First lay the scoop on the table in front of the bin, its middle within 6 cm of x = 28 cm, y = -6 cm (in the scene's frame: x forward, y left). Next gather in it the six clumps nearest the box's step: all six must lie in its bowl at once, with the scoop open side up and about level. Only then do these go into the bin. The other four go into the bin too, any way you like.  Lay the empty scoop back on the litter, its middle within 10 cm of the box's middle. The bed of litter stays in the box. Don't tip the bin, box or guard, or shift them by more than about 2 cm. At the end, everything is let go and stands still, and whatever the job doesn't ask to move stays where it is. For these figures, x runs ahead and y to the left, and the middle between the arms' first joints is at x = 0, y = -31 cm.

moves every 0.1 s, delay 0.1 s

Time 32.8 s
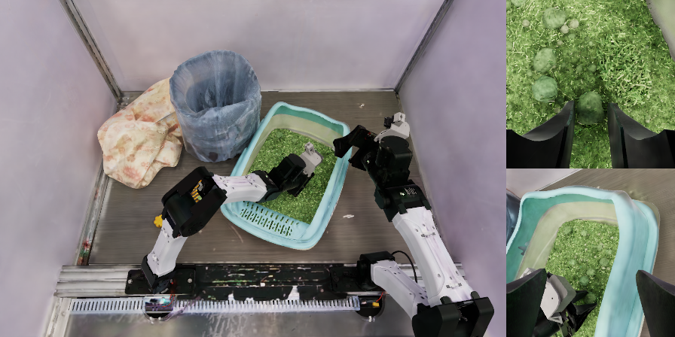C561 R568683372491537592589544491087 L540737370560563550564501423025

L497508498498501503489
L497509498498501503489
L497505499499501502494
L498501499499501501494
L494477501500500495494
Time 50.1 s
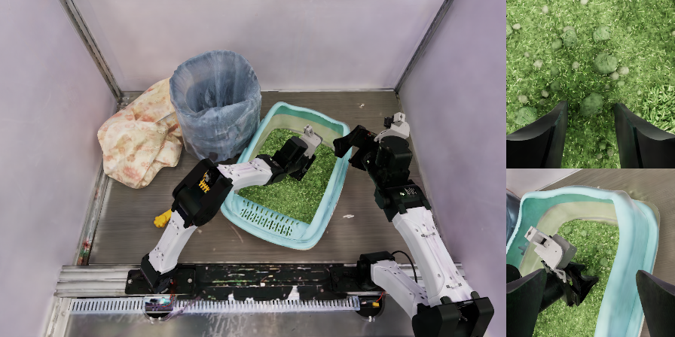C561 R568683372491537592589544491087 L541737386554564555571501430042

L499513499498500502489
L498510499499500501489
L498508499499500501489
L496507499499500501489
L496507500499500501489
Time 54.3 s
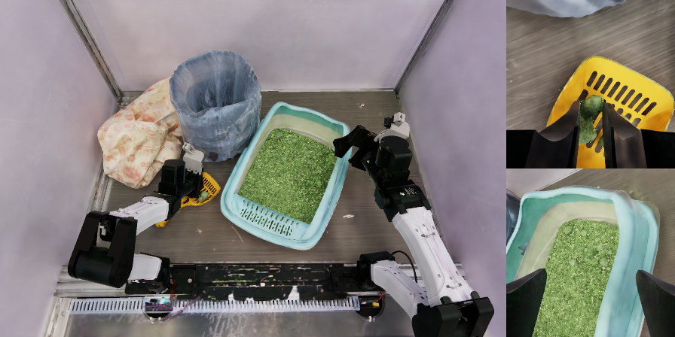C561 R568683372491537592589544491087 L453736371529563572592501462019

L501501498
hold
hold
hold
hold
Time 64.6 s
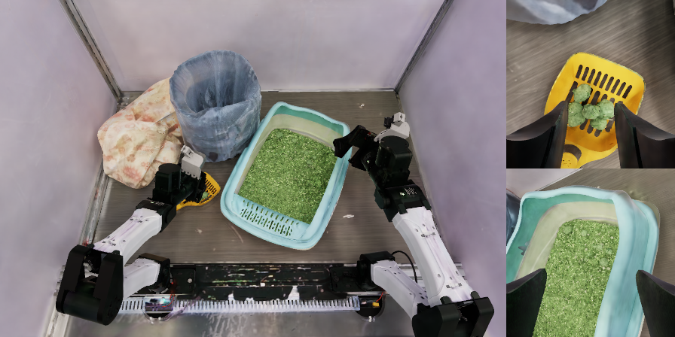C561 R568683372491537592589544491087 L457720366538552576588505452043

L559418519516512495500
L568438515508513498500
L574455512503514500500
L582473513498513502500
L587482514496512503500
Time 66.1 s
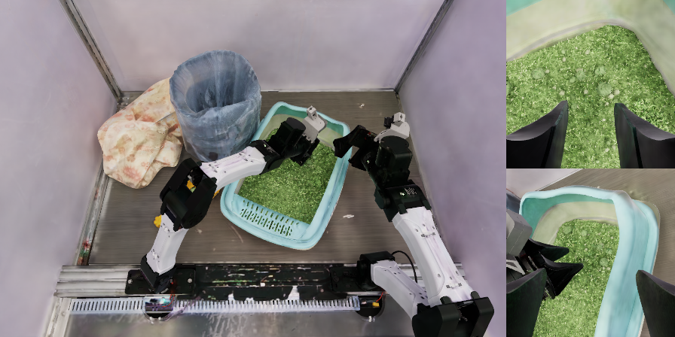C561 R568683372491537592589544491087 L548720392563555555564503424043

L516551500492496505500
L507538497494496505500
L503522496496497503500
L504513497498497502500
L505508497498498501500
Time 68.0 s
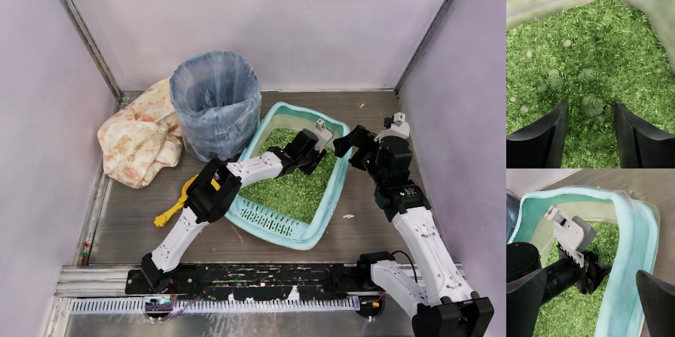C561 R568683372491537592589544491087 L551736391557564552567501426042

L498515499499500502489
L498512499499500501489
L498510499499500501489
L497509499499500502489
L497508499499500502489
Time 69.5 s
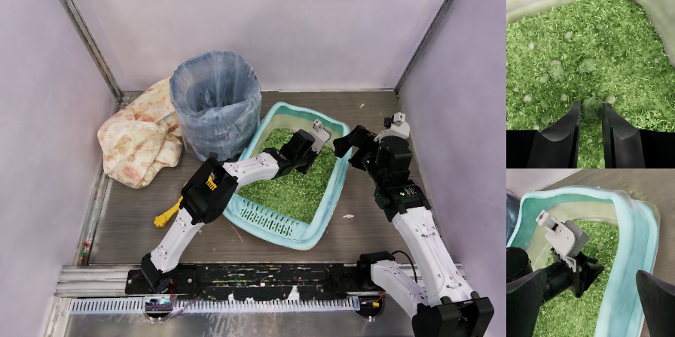C561 R568683372491537592589544491087 L544731387559563551566500425018

L434387479518504486500
L429402477520503486500
L424422474519502488500
L415446474517499491500
L411458477516497492500
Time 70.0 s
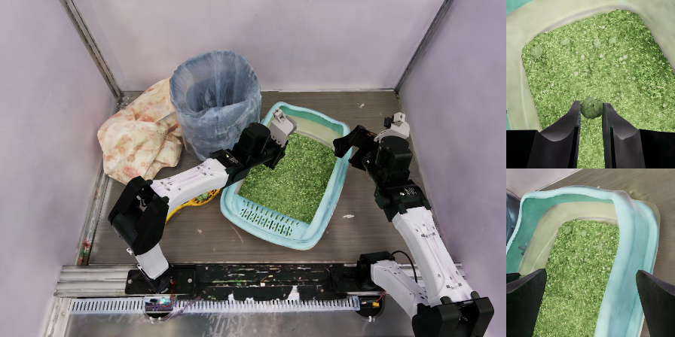C561 R568683372491537592589544491087 L515698378565544562567504426018

L408476482515493493500
L408492485514491494500
L414518491508489498500
L420538495503488501500
L433561499495489504500
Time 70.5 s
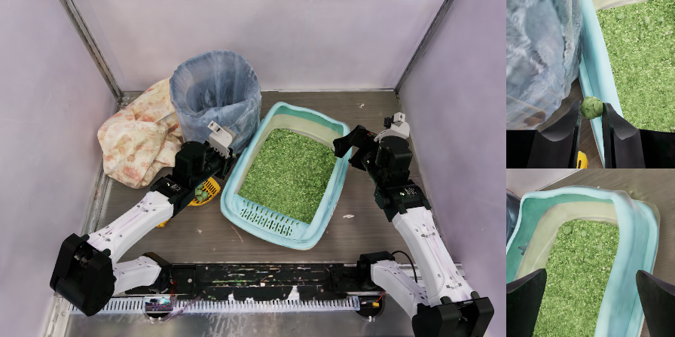C561 R568683372491537592589544491087 L477699373554535577580506441018

L442579499489490507500
L457581498484490507500
L467578498482490507500
L482557495485494505500
L490539494489496503500
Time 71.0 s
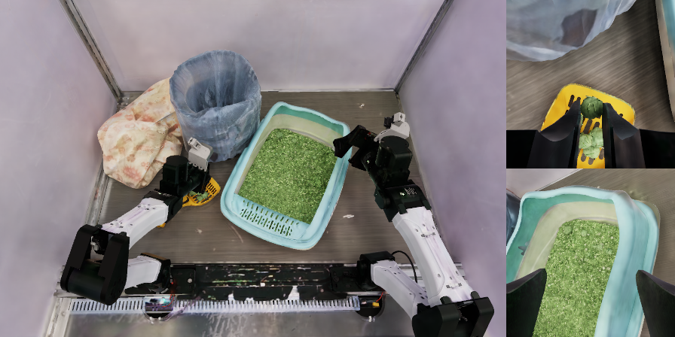C561 R568683372491537592589544491087 L460730371537559572588501453018

L495520494495498501500
L498512494497499500500
L498507496
L499506496
L498505496
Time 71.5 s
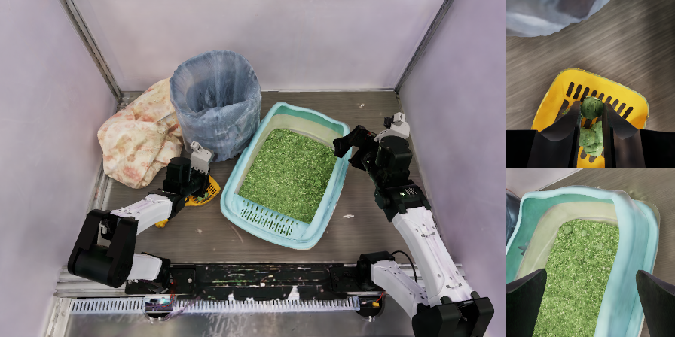C561 R568683372491537592589544491087 L459735370535563569589501454018

L499503496
L498503497
L499503497
L499502497
L499501498
hold
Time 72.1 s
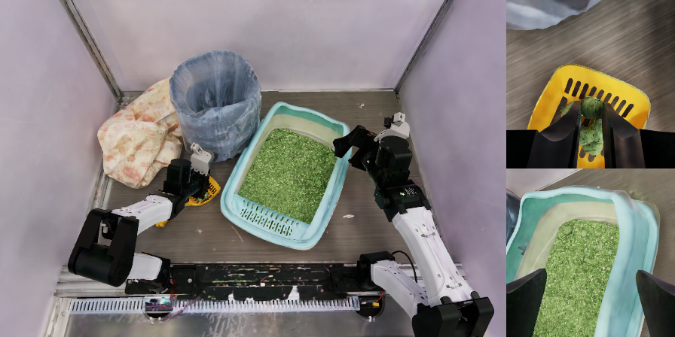C561 R568683372491537592589544491087 L458736369535564568589500454018

L499498501
L499498501
hold
hold
hold
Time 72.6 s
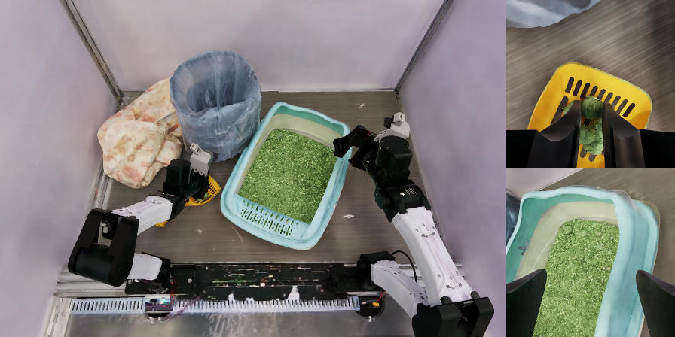C561 R568683372491537592589544491087 L458736370535563569589500455018

L501498500
hold
hold
hold
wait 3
L501499499500500500518
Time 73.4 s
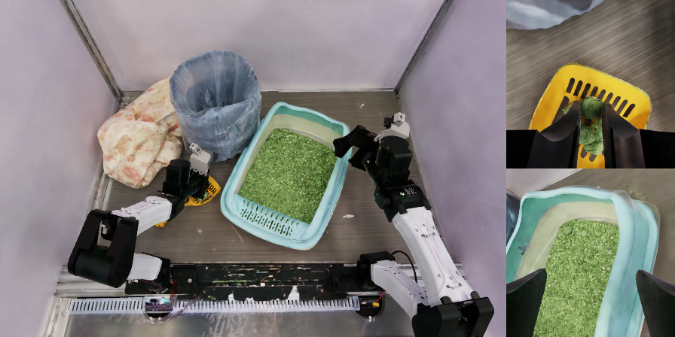C561 R568683372491537592589544491087 L458735370535563569589500455018

L501498499500500500518
L507479500506504499515
L512460501511509498500
L525430504518513496500
L537409507522517495500
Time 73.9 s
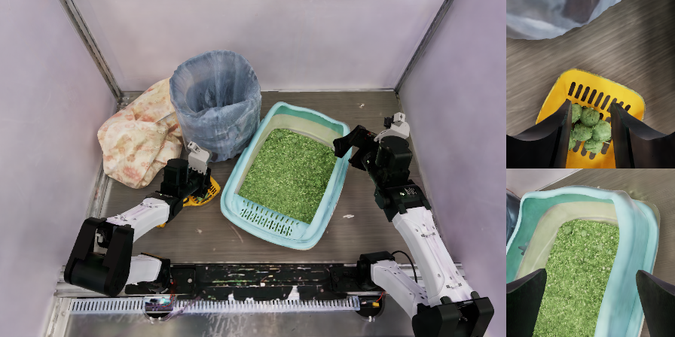C561 R568683372491537592589544491087 L459726370539555574588502453035

L553409509520520497500
L562419508516522499500
L572442505508524503500
L577460504503524506500
L585480509498524509500
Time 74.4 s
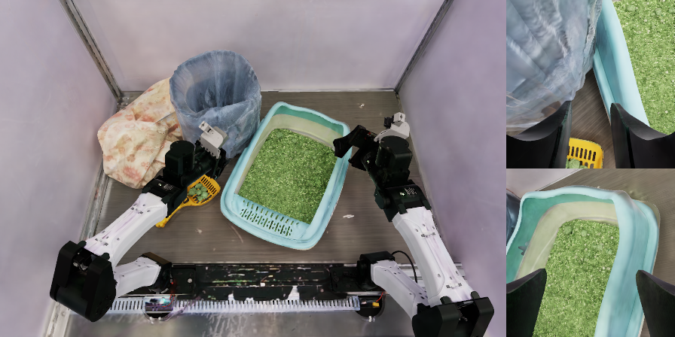C561 R568683372491537592589544491087 L484693374562535571573510432035

L590494512496523510500
L591511516494521511500
L590524518492519512500
L585537521491516511500
L581544523491514510500
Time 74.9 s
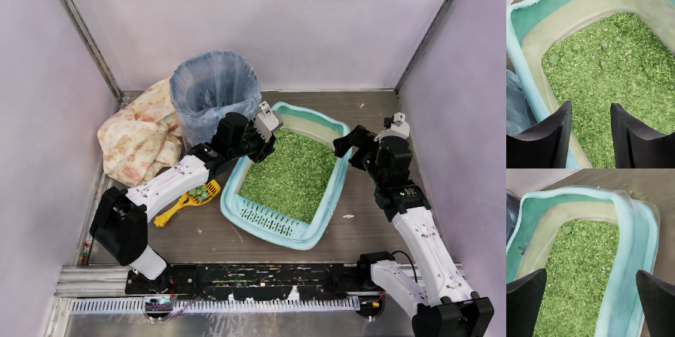C561 R568683372491537592589544491087 L519694382574545550552510415035

L577551525491511508500
L574556525492509507500
L571560524493508505500
L567565521493507504500
L551566515492505505500
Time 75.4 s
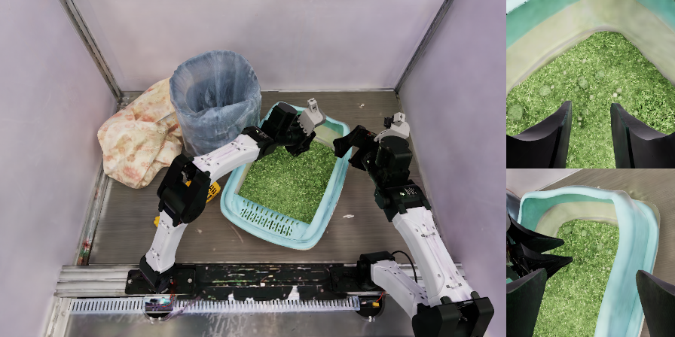C561 R568683372491537592589544491087 L548714395575554538542505410035

L537566509492503506500
L517556501492501507500
L507545498493499507500
L502529495495499505500
L503518497498499503500
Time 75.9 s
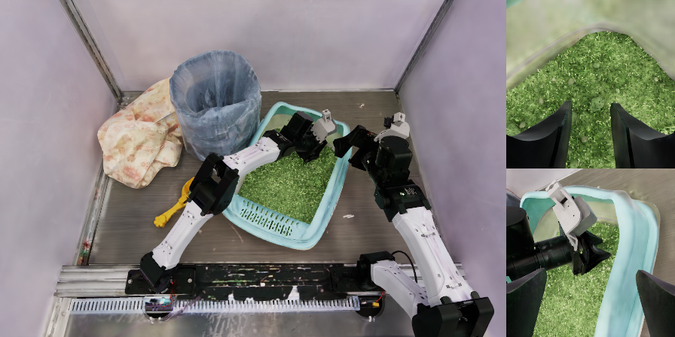C561 R568683372491537592589544491087 L555734398571562532541500409035

L503512498
L504510498
L504510498
L504511498
L504510498
L504510498
L504510498
L503507498
L502502499
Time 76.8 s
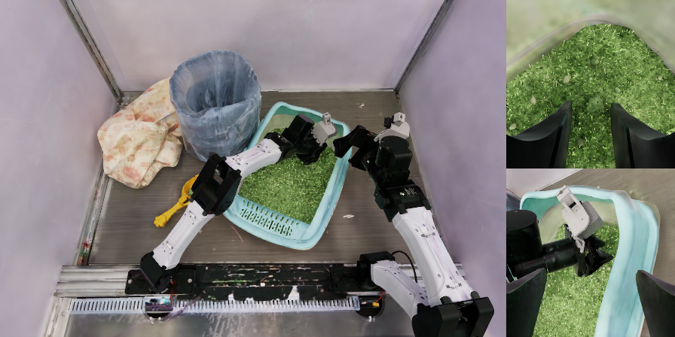C561 R568683372491537592589544491087 L555737397570564532542500409035

hold
hold
hold
L500507500499500501494
L499516499498500502494
L499514499498500502489
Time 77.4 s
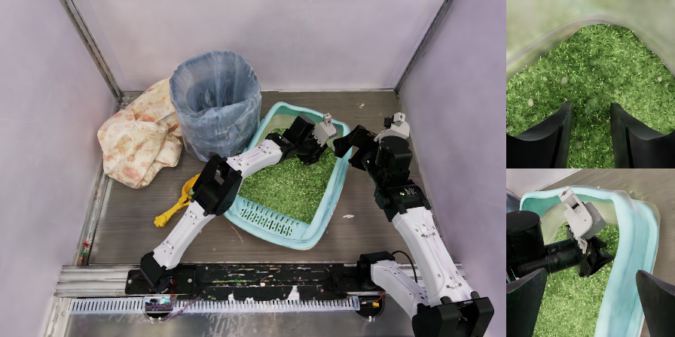C561 R568683372491537592589544491087 L556737397570563533542500409030

L497511498498500502489
L496510498498500502489
L495508498498500502489
L495508499498500502490
L495508499498500502491
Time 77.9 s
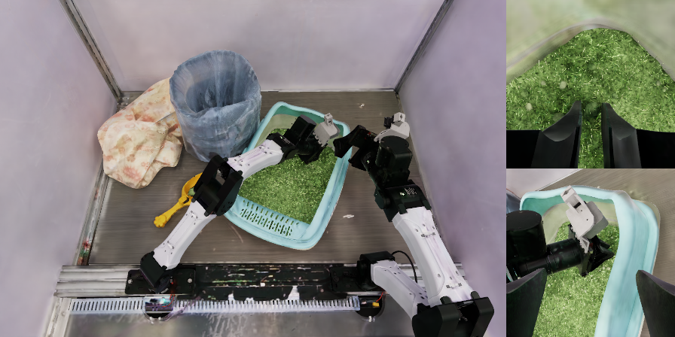C561 R568683372491537592589544491087 L557737397571563533542500409015

L495508499498500502492
L495508499498500502492
L495504499499500501493
L496500499499500501504
L494474501506500497500
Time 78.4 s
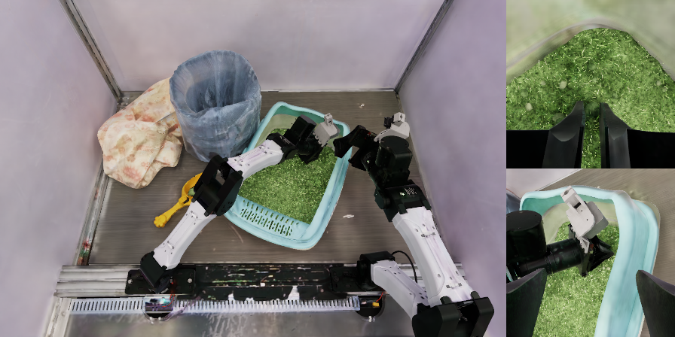C561 R568683372491537592589544491087 L557737397571563533542500409013

L492447503512500494500
L468428498512497493500
L445410493512494493500
L433396486513492490500
L429388486514490488500
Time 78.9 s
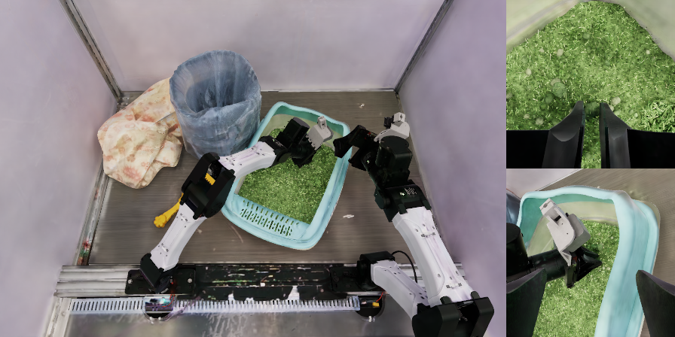C561 R568683372491537592589544491087 L544727390569563535544501410013

L427397484516489486500
L426414478515489487500
L420436473513487488500
L416448474513486488500
L410460477513483487500
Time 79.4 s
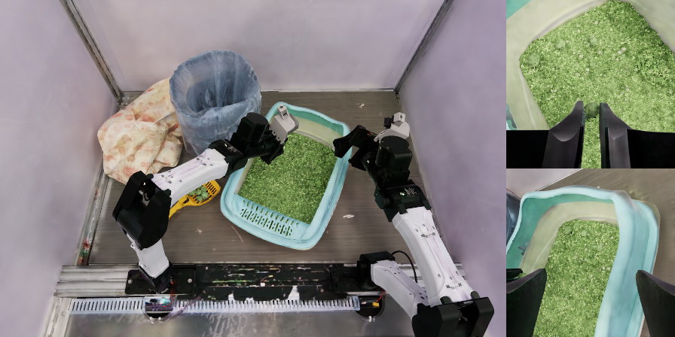C561 R568683372491537592589544491087 L515699379570549552556507417013

L407469480513480487500
L408488485511478489500
L410505488509476491500
L417529493503476495500
L422546495499476497500
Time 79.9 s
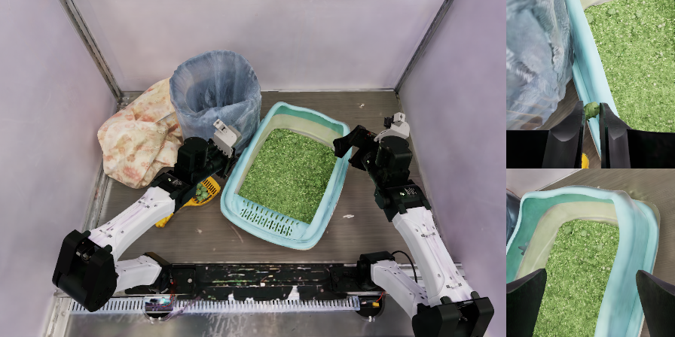C561 R568683372491537592589544491087 L479698371557537573577507436013

L432562498493477500500
L438573499488478503500
L454569498486482504500
L467565497485486504500
L482548493488492503500
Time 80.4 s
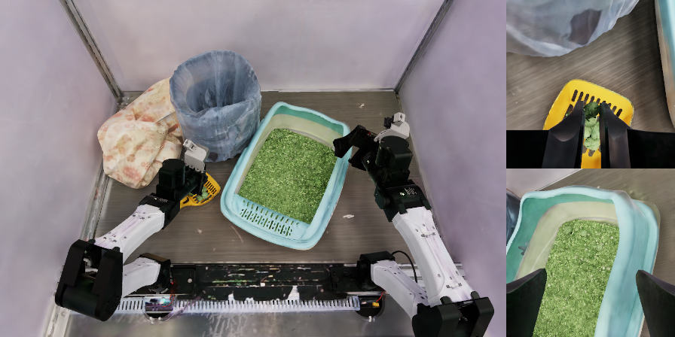C561 R568683372491537592589544491087 L457727369534556576591502458013

L491534492491495502500
L495518494496497501500
L497510496498498500500
L497506497
L497504497
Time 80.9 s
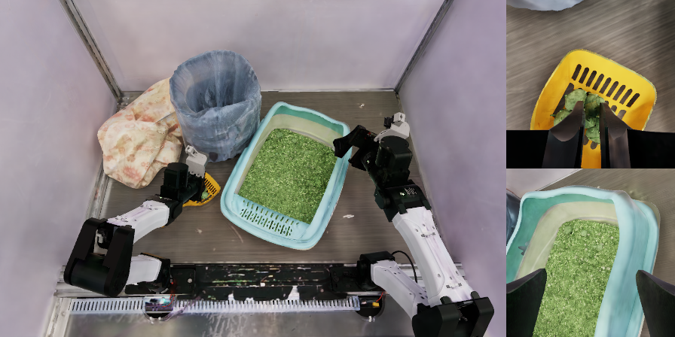C561 R568683372491537592589544491087 L456735367531564571592500460013

L498503497
L498502497
L498502498
L497502498
L498502498
L498501498
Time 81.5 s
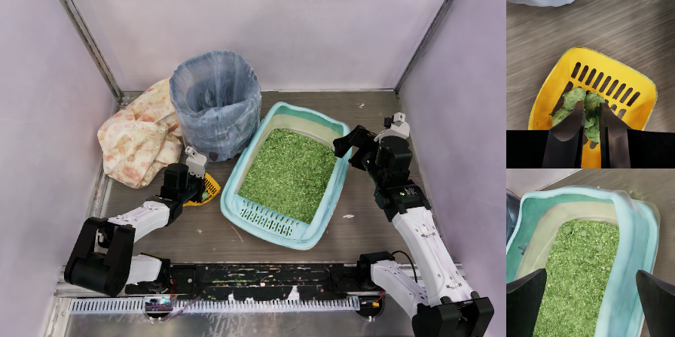C561 R568683372491537592589544491087 L455736366531564571592500460013

L499499500
L499497501
L499497501
L499497501
L499497501
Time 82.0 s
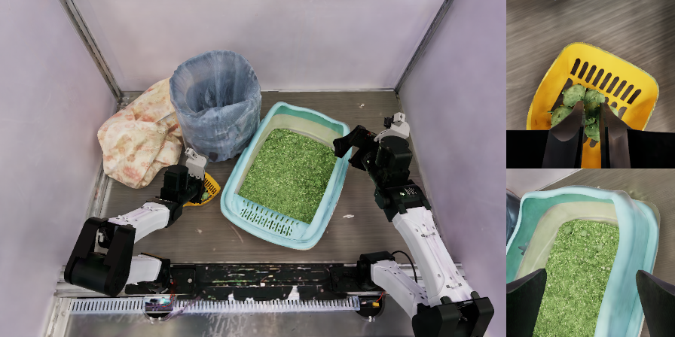C561 R568683372491537592589544491087 L455737366531564571592500461013

L499497501
hold
hold
hold
hold
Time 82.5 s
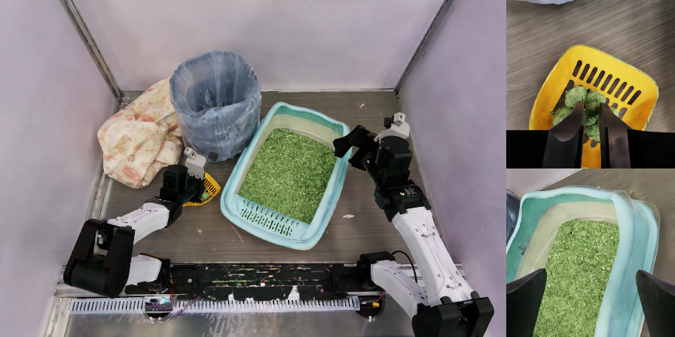C561 R568683372491537592589544491087 L455736367531563572592500461013

L500500500500500501523
L500499500500500501523
L503480502506501500519
L506461504512503500500
L523429511519506496500
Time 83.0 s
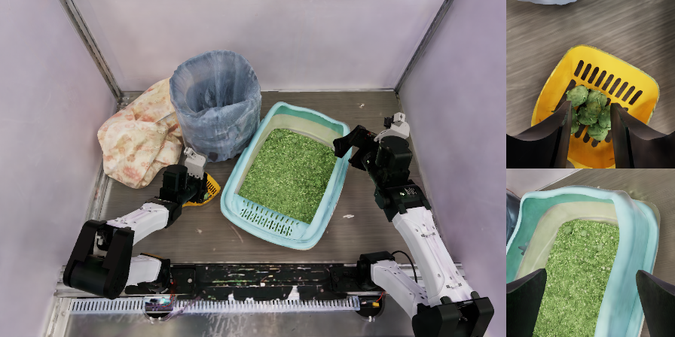C561 R568683372491537592589544491087 L455732367530560574592501462035

L538408516523509494500
L555410518519513495500
L562421517514514497500
L568441515507515501500
L573456514503515504500
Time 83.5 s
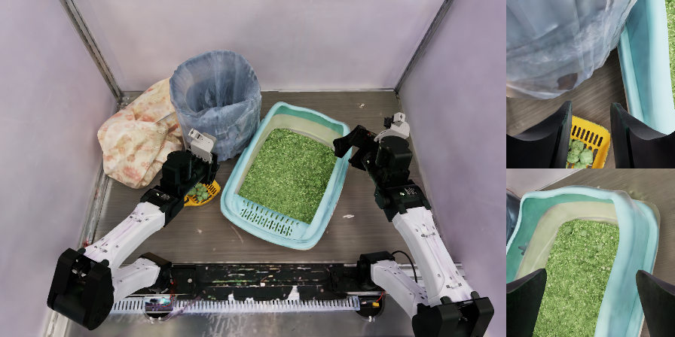C561 R568683372491537592589544491087 L474698374547535581585506448035

L580472518499515507500
L585482520498514508500
L588500525494511508500
L588515527491508507500
L583533529489505507500
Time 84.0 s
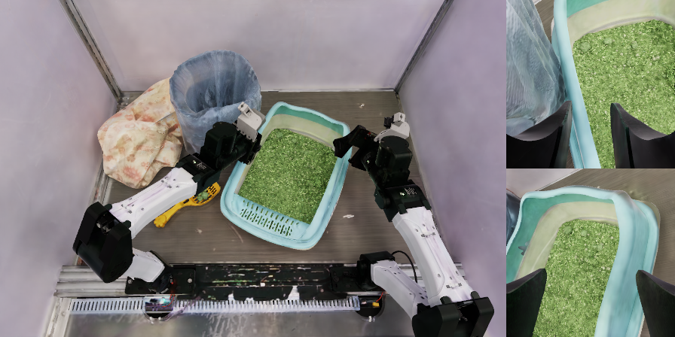C561 R568683372491537592589544491087 L508689383559539570574509433035

L579544530488502506500
L573554531488500505500
L570558532488499504500
L564564530489498503500
L560568529490497503500
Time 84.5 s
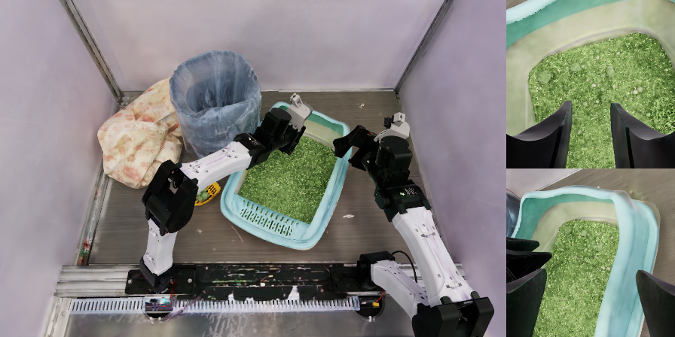C561 R568683372491537592589544491087 L537709397558552563572504431035

L546569519491497504500
L534568510491497505500
L517556499492498505500
L509542494493498505500
L505525494496499503500
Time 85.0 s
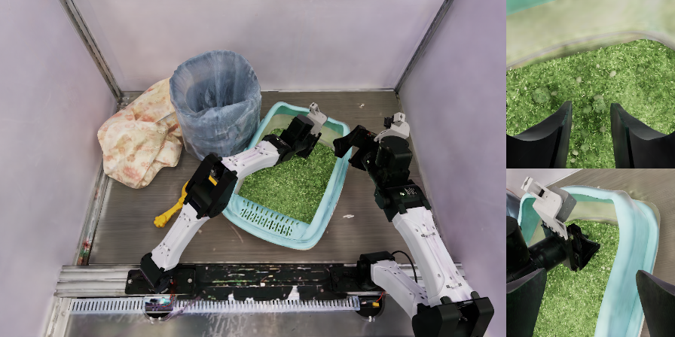C561 R568683372491537592589544491087 L547733403552562559574501433035

L506515495
L507509496
L507509496
L508509496
L508509496
L507509496
L507509496
L507507496
L506504498
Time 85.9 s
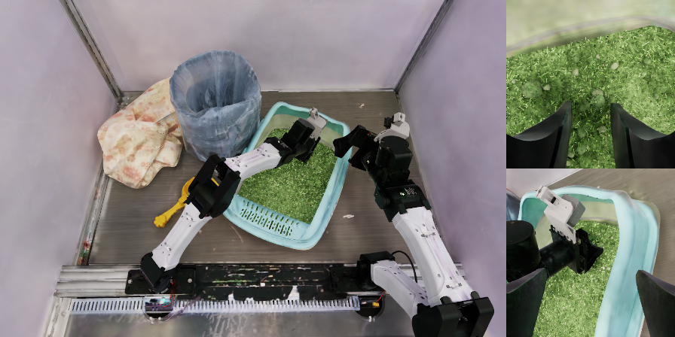C561 R568683372491537592589544491087 L548737402551564558575501433035

L504499500
L502500500
hold
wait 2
L499508500498500501494
L498517499497500502494
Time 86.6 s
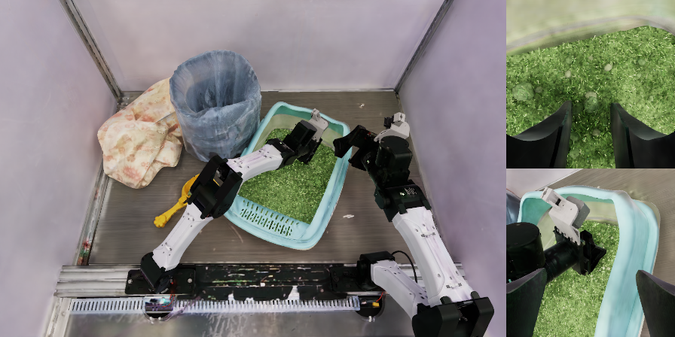C561 R568683372491537592589544491087 L549737402551563558575501433034

L498514499498500502489
L497512498498500503489
L496511497498500503489
L495509497498500503489
L495509496498500503490
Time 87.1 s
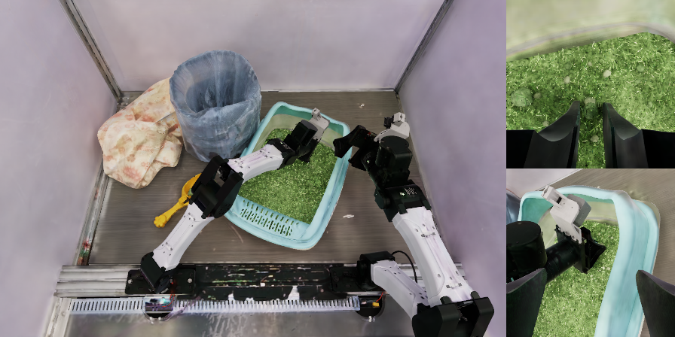C561 R568683372491537592589544491087 L550737403552562559575501434017

L495508496498500503491
L494508496498500503493
L494508496498500503493
L495505497498500502494
L495502497498500502504
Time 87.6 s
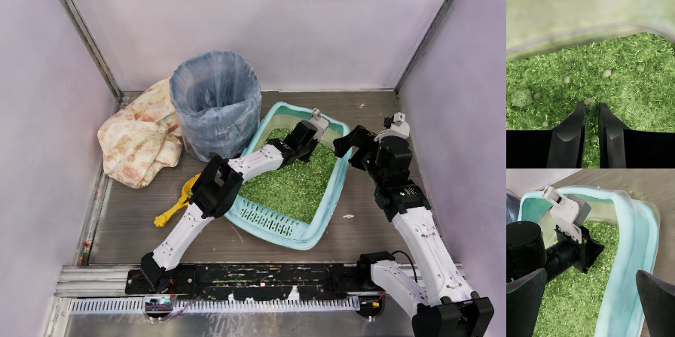C561 R568683372491537592589544491087 L550737403552562559575501434011

L494476497503504499500
L492450498507508495500
L474430486508509495500
L457410476509510496500
L445396469511509494500
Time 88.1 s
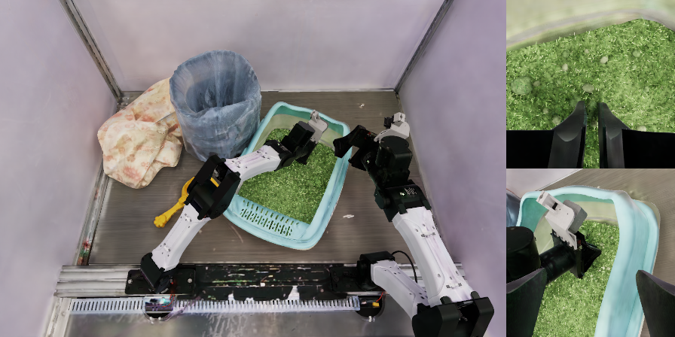C561 R568683372491537592589544491087 L544733396553564555571501430011

L441390469514508492500
L435403465514507491500
L432423461513507493500
L426444459512506495500
L422456461512504495500
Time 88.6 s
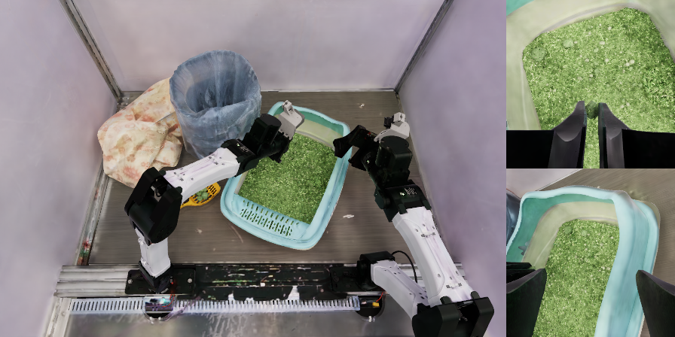C561 R568683372491537592589544491087 L520700382561552560568504427011

L416471465512501496500
L414481468512499496500
L414500474510496498500
L417517478507494500500
L423537483502492503500
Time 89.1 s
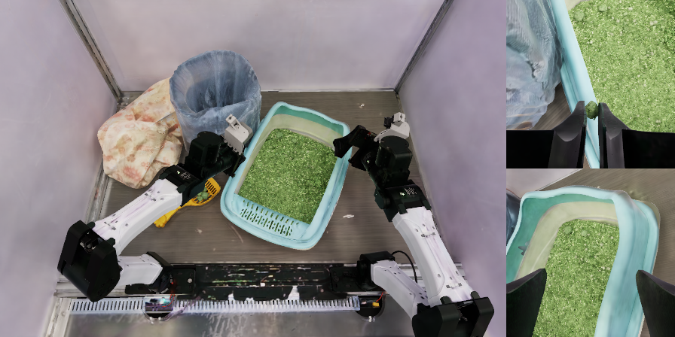C561 R568683372491537592589544491087 L485696370558543569574508433011

L428550485498492505500
L435564488492492506500
L440573489488492507500
L455569490485494507500
L468565489483496506500
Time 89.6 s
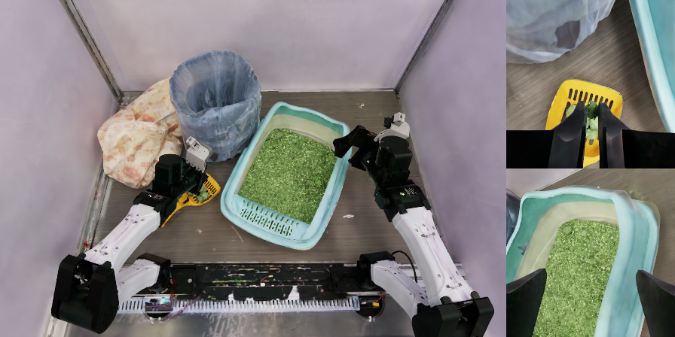C561 R568683372491537592589544491087 L457720366540557571585505448011

L484548490485499504500
L491535490488500503500
L496521491492501502500
L497514492495501501500
L497509493497501501500
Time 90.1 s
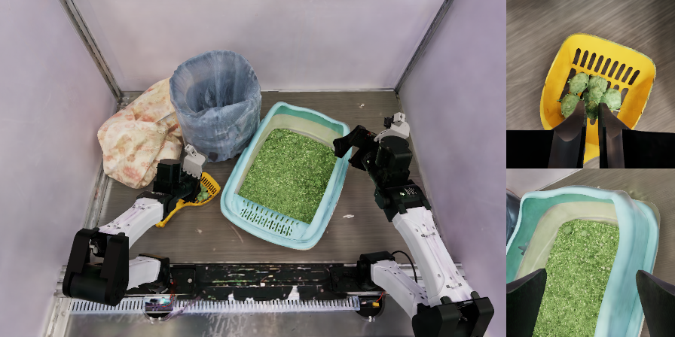C561 R568683372491537592589544491087 L453734364536570562587500450011

L497506494
L497505494
L497505494
L497505494
L497505494
L498505494
L498505494
L499503495
